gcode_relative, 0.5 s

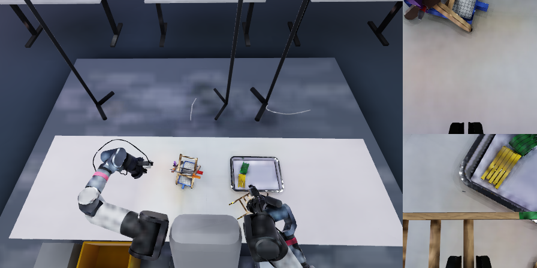R 206 -267 161, 43 27 -86, 49 -87 -3, 9. L 357 366 217, 1 -43 -91, -100 -2 0, 0. Camera -103 4 1400, 53 2 -85, 2 -100 -1

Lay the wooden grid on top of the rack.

T1 G91 G1 X54.4 Y65.4 Z4.9 A5.9 B-2.9 C6.4 S0.0
T2 G91 G1 X0.0 Y0.0 Z0.0 A0.2 B0.0 C0.0 S0.0
